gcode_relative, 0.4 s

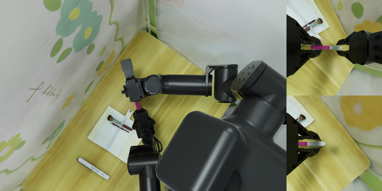R 325 -94 59, 8 -6 -99, -61 -79 0, 29. L 235 -26 58, 47 -35 -81, -61 -79 -1, 19. Camera 207 1 1316, 5 -8 -100, -80 -60 1

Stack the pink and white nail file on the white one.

T1 G91 G1 X-0.9 Y1.1 Z23.8 A0.0 B0.0 C-0.1 S36.0
T2 G91 G1 X-2.5 Y19.2 Z3.7 A0.0 B0.0 C2.2 S0.0
